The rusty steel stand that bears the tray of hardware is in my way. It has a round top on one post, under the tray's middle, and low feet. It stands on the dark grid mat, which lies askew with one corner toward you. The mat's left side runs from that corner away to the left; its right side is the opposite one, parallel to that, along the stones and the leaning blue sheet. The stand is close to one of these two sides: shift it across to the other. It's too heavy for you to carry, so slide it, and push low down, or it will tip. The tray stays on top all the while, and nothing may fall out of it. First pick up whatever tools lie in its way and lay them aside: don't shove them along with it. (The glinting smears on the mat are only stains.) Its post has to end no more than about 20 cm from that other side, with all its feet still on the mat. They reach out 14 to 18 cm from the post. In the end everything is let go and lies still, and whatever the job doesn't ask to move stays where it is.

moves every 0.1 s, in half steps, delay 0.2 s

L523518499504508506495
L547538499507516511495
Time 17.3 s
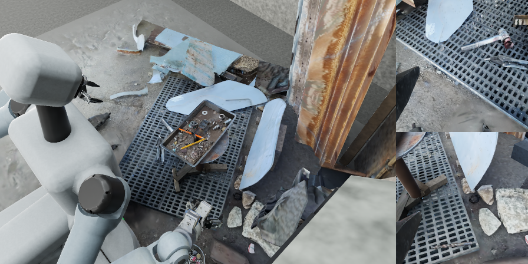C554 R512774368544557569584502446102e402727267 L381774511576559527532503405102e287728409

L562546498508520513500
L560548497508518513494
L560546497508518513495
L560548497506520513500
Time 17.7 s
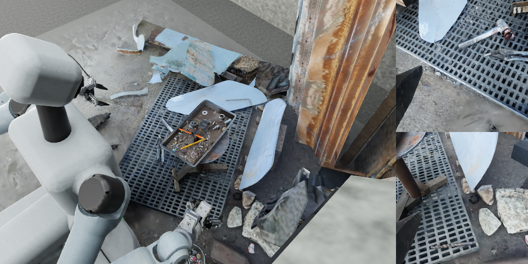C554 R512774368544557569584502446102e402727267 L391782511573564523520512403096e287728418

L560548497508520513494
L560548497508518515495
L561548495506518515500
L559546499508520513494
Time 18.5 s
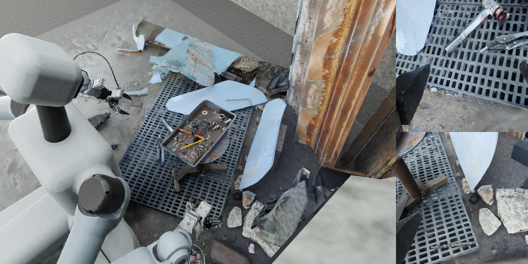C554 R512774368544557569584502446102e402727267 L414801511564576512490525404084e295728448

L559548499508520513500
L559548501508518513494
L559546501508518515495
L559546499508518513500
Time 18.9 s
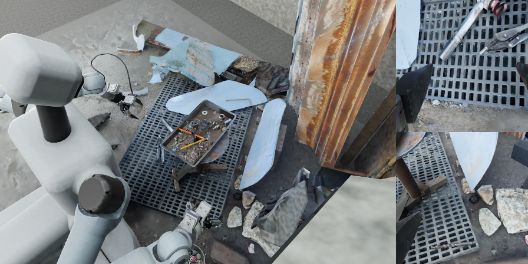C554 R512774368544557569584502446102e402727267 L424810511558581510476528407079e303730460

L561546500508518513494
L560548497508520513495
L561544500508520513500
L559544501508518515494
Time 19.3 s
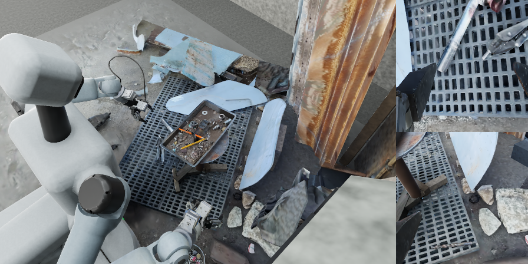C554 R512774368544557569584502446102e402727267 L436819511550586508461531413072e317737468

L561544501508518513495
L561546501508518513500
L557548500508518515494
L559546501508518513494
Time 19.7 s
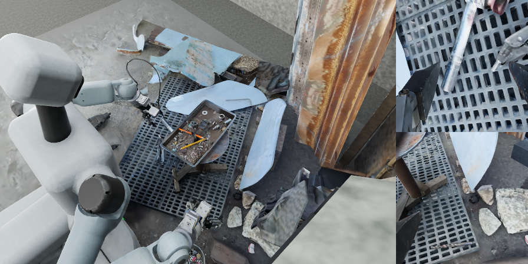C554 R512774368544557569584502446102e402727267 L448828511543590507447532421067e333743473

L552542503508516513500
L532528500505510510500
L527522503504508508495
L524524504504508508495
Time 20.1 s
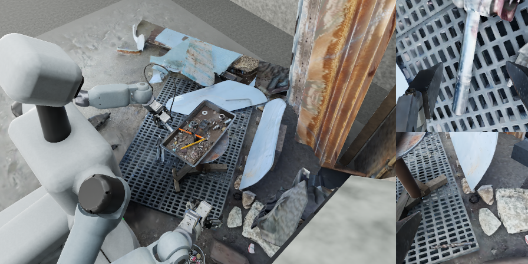C554 R512774368544557569584502446102e402727267 L459837511535593508435530430061e349747475

L526522498502508507500
L518518502503508505500
L516516503503506505500
L512514502503504505500
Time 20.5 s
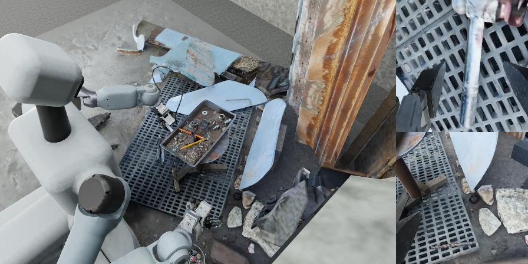C554 R512774368544557569584502446102e402727267 L464841511531595508429529435057e357748476

L511510499
L508508501501504503500
L508508501
L510508501503504503500
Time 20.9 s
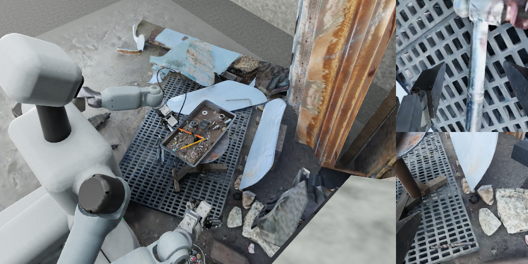C554 R512774368544557569584502446102e402727267 L466843511529595508427528437057e362749476

L508508501
L507504498
hold
hold
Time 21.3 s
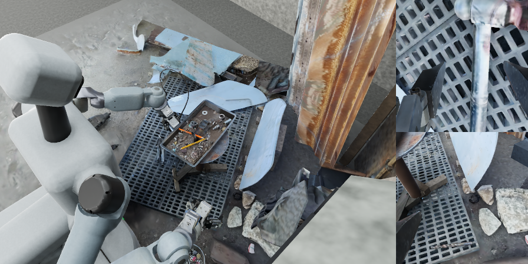C554 R512774368544557569584502446102e402727267 L468845511528596509426528439057e364749475

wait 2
L501526504499500504495
L501550509498500506495
L499560508496500505493
L494556511496500505495
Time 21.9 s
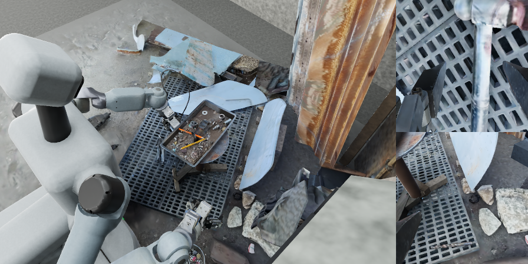C554 R512774368544557569584502446102e402727267 L469849512527596508425526439053e368749475

L494542511
L496532507
L497528503
L497526501
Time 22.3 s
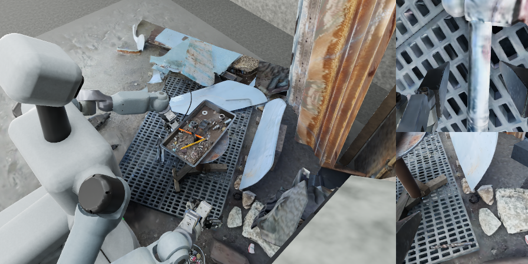C554 R512774368544557569584502446102e402727267 L469858513525597507424524439049e374751473

L497516501502500501460
L497506501502500501460
L498502499500500500463
L502500501500500500475
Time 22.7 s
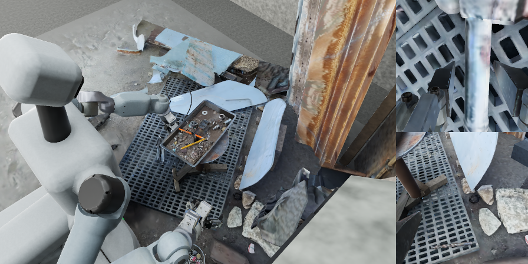C554 R512774368544557569584502446102e402727267 L468861513524597507424524439025e375751472

L502500501500498500475
L500500500500498500475
L500484500
L502468501
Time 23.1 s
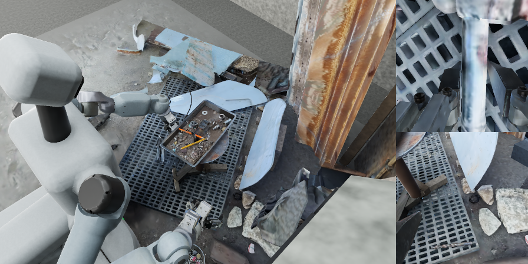C554 R512774368544557569584502446102e402727267 L468861513524597507424523439025e375751472

L506424502
L515386505
L521414505501502492490
L523458501501502492490
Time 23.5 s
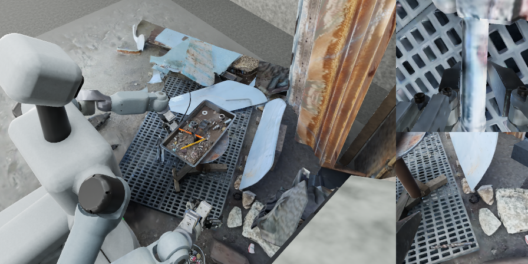C554 R512774368544557569584502446102e402727267 L465851513522597507424521438025e371750474

L513488500
L505492504
L506490506
L509490505
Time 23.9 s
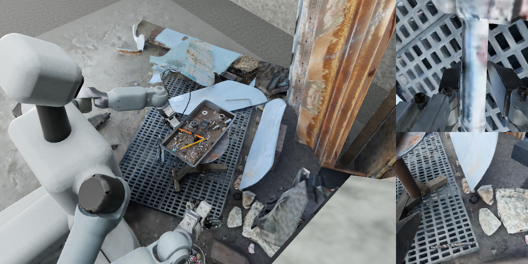C554 R512774368544557569584502446102e402727267 L467847512524597507424523439025e368749475

L507490504
L507492504
L505494504
L503496503
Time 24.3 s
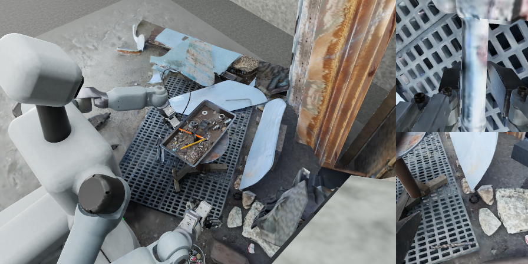C554 R512774368544557569584502446102e402727267 L468846512525597507425524439025e368749475

hold
hold
L475500517500494500490
L449502533502490501490
L430506544501488503490
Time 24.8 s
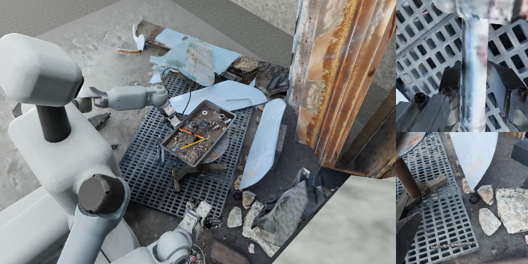C554 R512774368544557569584502446102e402727267 L468845513526596507425524438025e367748476

L457508521499492502490
L464504520500492500490
L453504526501490498490
L431506542502488501490
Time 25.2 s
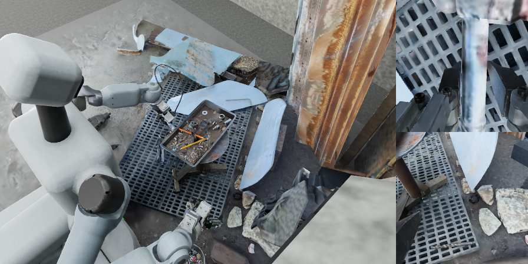C554 R512774368544557569584502446102e402727267 L458846520525596509430524433025e360748476

L453506526499492502490
L462504519500492500490
L453504526501490498490
L429508542502486501490
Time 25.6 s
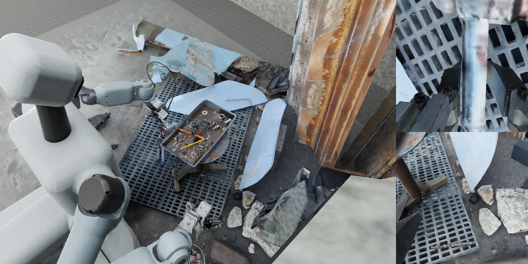C554 R512774368544557569584502446102e402727267 L449846526525596511434525429025e354747476

L453506526499492502490
L459506522500492500490
L451504528498490499490
L428506545501486503490
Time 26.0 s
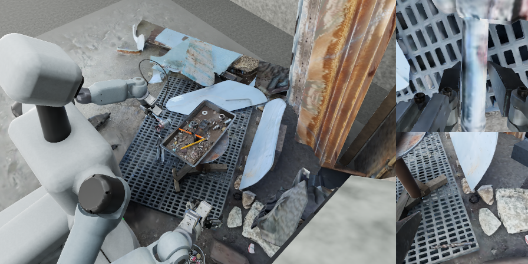C554 R512774368544557569584502446102e402727267 L440846532524596513440526425025e348746476

L451506528501492503490
L457506521500492500490
L449506527498490499490
L428506545502486501490
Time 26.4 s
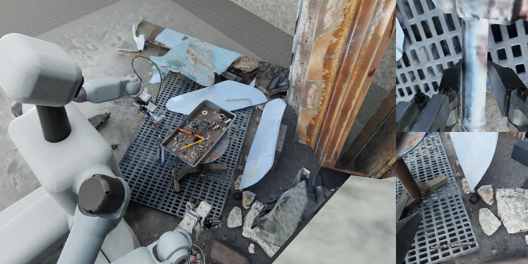C554 R512774368544557569584502446102e402727267 L430847539523596515445526421025e344745476

L449506531502490501490
L454508523499492502490
L449506527500490500490
L426506545502486501490
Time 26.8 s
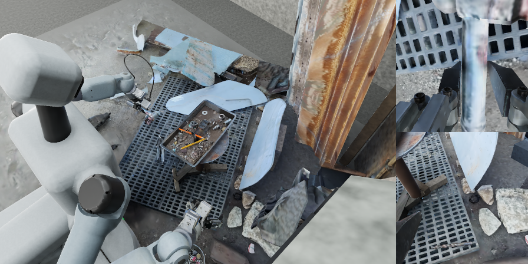C554 R512774368544557569584502446102e402727267 L421847545523596517450526417025e340743476

L446506530501492503490
L452506524499492502490
L448506529500490500490
L426506545501486503490
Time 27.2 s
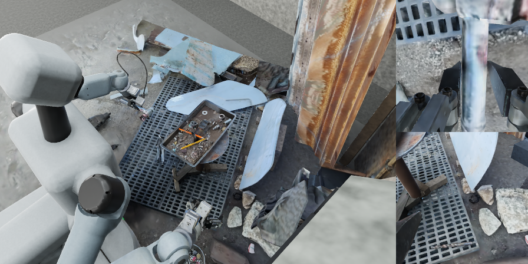C554 R512774368544557569584502446102e402727267 L412847551522596519456527414025e337742476

L446504530499490502490
L454516525500492500490
L451530528500490500490
L447530525499490502490
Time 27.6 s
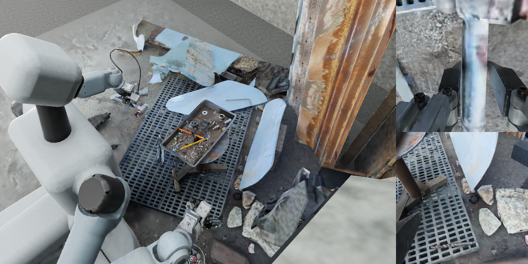C554 R512774368544557569584502446102e402727267 L403848558521595521462528412025e336742476

L470538513
L492542506
L494544500
L485540499
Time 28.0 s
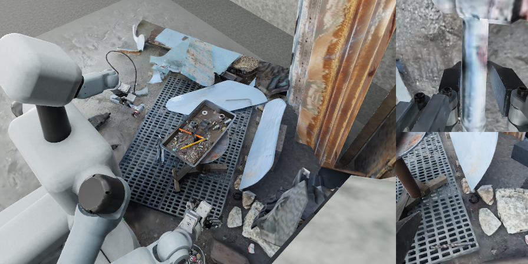C554 R512774368544557569584502446102e402727267 L397855562520595522466528410025e339743476

L489530503
L491524501
L491518501
L492516499
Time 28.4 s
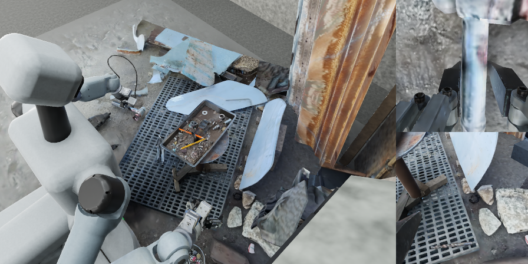C554 R512774368544557569584502446102e402727267 L396861562520596522466527410025e343745476

L492516499
L494516500
L492516499
L492514499
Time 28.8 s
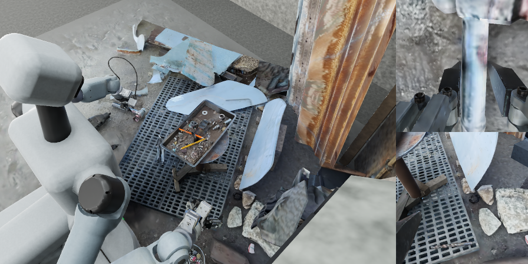C554 R512774368544557569584502446102e402727267 L396864562520596522466527410025e345746476

L492512499
L494508500501500503521
L494504500501500503521
L494502498499502502519
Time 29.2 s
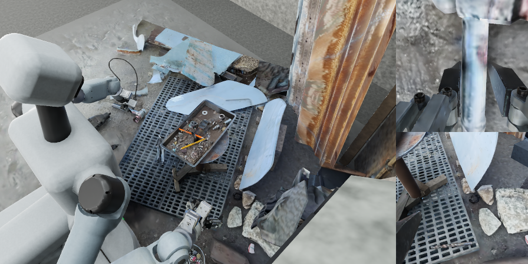C554 R512774368544557569584502446102e402727267 L396865562520596522466528410027e347746476

L486508491499500504506
L482512490
L489512490
L494506494
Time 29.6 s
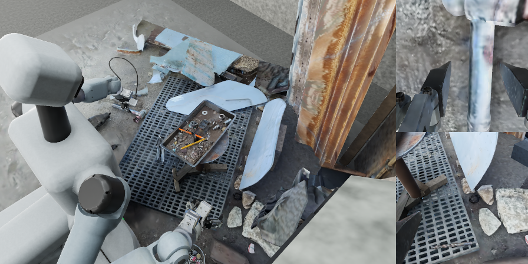C554 R512774368544557569584502446102e402727267 L397864563520595523466528410045e347746476

L497504495
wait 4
L501454498497508501500
L501410498497516503500
L519402494501524503500
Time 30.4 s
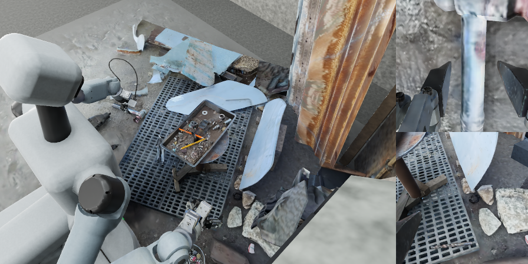C554 R512774368544557569584502446102e402727267 L395864560518596520464525410045e344745476

L539426467499528504500
L548464444496530505507
L546484444498528506507
L543496441496526505505
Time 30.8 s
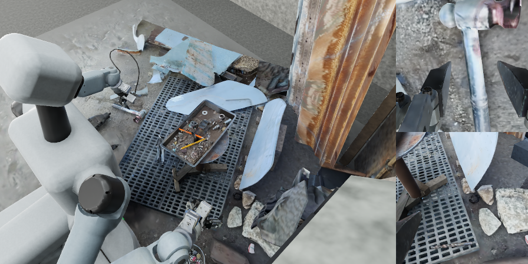C554 R512774368544557569584502446102e402727267 L400848555518597516448523418047e336741477

L543496441496526505505
L545494441499526504500
L549494441499524504500
L546494439496524505505
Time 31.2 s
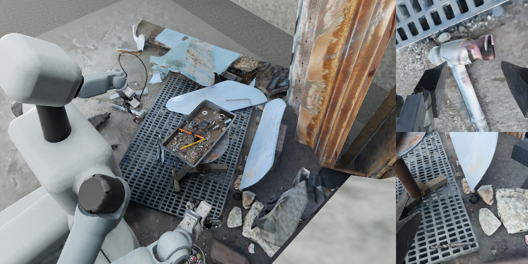C554 R512774368544557569584502446102e402727267 L408848544516598511433519428055e336741477

L548494440496526505505
L548490446497526503500
L549492443497526503505
L549492443498526506500
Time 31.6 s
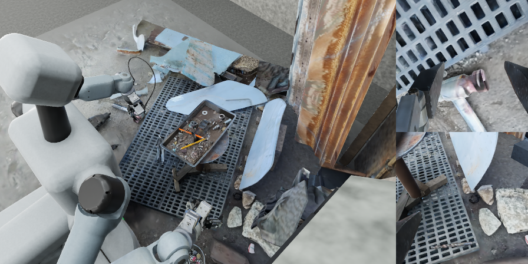C554 R512774368544557569584502446102e402727267 L416847531513599505420514441059e338742477

L549492443499524504500
L548492444497524503505
L544492443496526505505
L548492444497526503500
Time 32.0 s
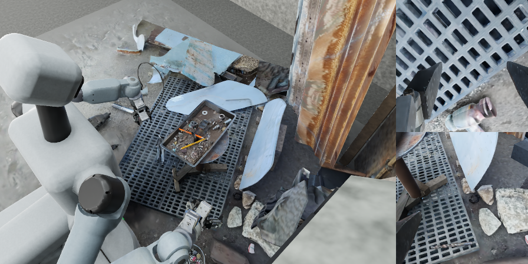C554 R512774368544557569584502446102e402727267 L424847519510600501411509455064e342744477

L548492444497524503505
L546494444498524506500
L545492448499524504500e534496511
L530494468497516501500e522488516
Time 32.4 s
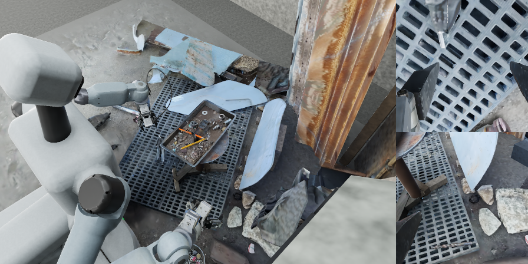C554 R512774368544557569584502446102e402727267 L433846507505600497404504472070e348745477

L522494480499512502500
L520496479499510502500
L523496474499512502500
L519496481499510502500
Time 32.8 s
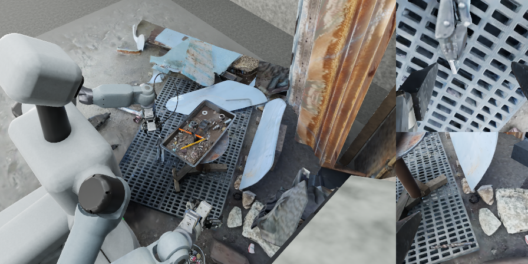C554 R512774368544557569584502446102e402727267 L438845500503600495402502481071e353745478

L517494487499508502500e516486514
L512496489e511482516
L508496496502504501500
L506498496500504500500
